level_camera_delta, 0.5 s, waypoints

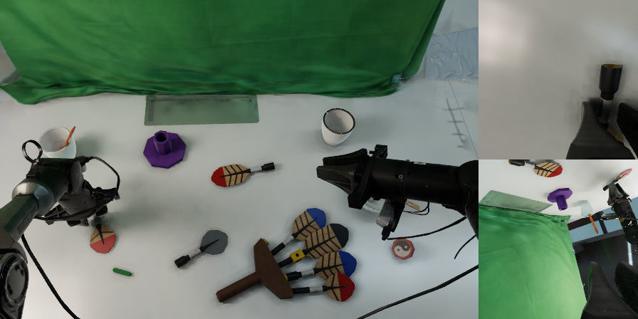R 158 575 326, -82 43 39, -52 -26 -81, 19. L -303 800 330, -3 100 6, 91 1 41, 28. Camera 824, 1 86 51, 100 -2 0

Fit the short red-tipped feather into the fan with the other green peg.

R500500500500500500501 L503508502501501498499
